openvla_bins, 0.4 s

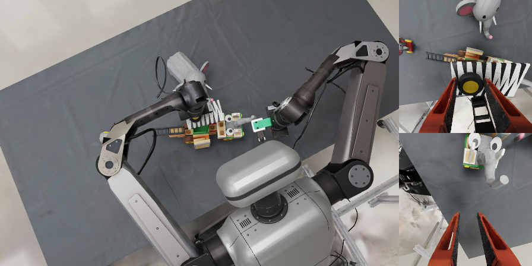R 261 -30 1080, -4 13 99, -21 -97 12, 31. L -16 -62 1049, 0 15 99, 96 -27 4, 44. Camera 1281, 0 -21 -98

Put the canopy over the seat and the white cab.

128 128 128 128 128 128 77 138 131 126 125 130 144 80
